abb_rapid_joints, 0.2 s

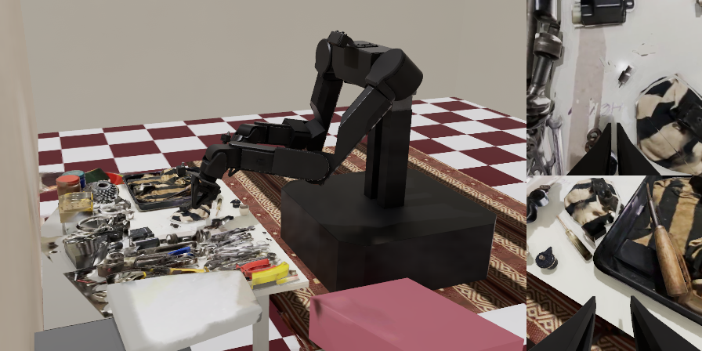R joints -4 21 8 -103 -27 18 59, 422 -189 79, 61 36 -70, 50 -86 0, 34. L joints 42 3 -37 58 18 36 -70, 596 51 74, 45 4 -89, 6 -100 -1, 5. Camera 994 1746 803, -32 -88 -34, -94 34 0
T_ROB_R: MoveAbsJ [-3.7,21.3,7.7,-103.1,-26.8,17.8,58.5], vmax, fine, tool0;
T_ROB_R: g_MoveTo 33.6;
T_ROB_L: MoveAbsJ [42.5,2.7,-37.1,58.1,17.8,35.7,-69.7], vmax, fine, tool0;
T_ROB_L: g_MoveTo 5.1;

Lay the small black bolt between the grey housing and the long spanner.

T_ROB_R: g_MoveTo 34.0;
T_ROB_L: MoveAbsJ [42.6,2.8,-37.2,57.7,17.9,35.4,-69.6], vmax, fine, tool0;
T_ROB_L: g_MoveTo 6.2;
